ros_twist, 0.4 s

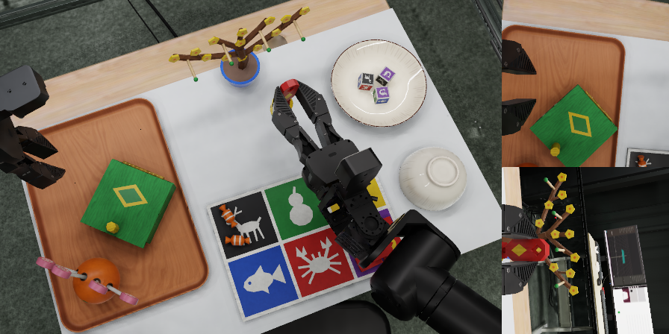R 476 -26 139, 90 42 -12, 40 -91 -13, 28. L 363 353 136, 7 -16 -98, -91 -42 0, 32. Camera 150 39 877, 26 0 -96, -1 -100 0

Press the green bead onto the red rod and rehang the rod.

right_twist: {linear: {x: 0.052, y: 0.030, z: -0.013}, angular: {x: -0.21, y: -0.04, z: -0.03}}
right_gripper: {position: 0.000}
left_twist: {linear: {x: 0.000, y: 0.000, z: 0.000}, angular: {x: 0.00, y: 0.00, z: 0.00}}
left_gripper: {position: 0.031}
